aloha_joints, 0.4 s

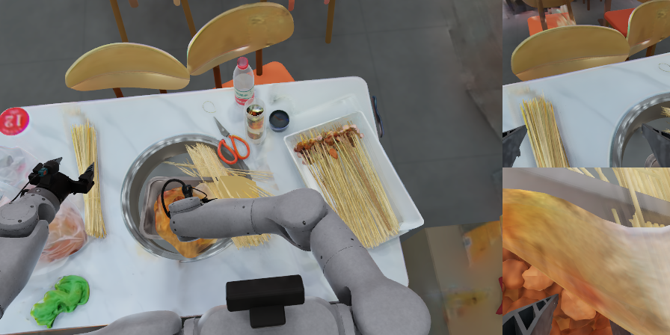R joints -31 -104 -22 -56 130 6 -62, 394 162 -11, 41 0 -91, 15 -99 7, 32. L joints 76 11 -44 -100 -88 1 -10, 457 430 233, 79 -20 -58, -25 -97 -2, 83. Camera 9 17 1285, 35 -2 -94, -10 -100 -1
[1.333, 0.193, -0.766, -1.750, -1.540, 0.022, -0.170, 1.00, -0.543, -1.813, -0.377, -0.973, 2.271, 0.112, -1.079, 0.39]

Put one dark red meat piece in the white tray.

[1.333, 0.193, -0.766, -1.750, -1.540, 0.022, -0.170, 1.00, -0.545, -1.819, -0.378, -0.970, 2.272, 0.109, -1.080, 0.23]
